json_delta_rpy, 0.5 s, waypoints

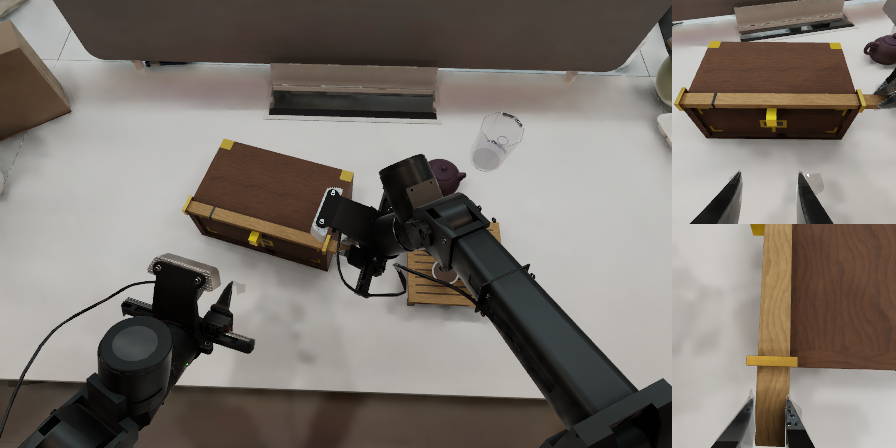R 421 -10 113, 14 56 -81, 97 -23 1, 20. L 326 167 182, 84 -21 -51, -25 -97 0, 31. Camera 154 -3 750, 44 2 -90, 5 -100 0

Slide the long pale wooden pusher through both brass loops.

{"right": {"position": {"x": 3.2, "y": 15.6, "z": 0.0}, "rotation": {"roll": 0.2, "pitch": 0.0, "yaw": 0.0}, "grip": 0.00}, "left": {"rotation": {"roll": 0.0, "pitch": -0.1, "yaw": -0.1}}}
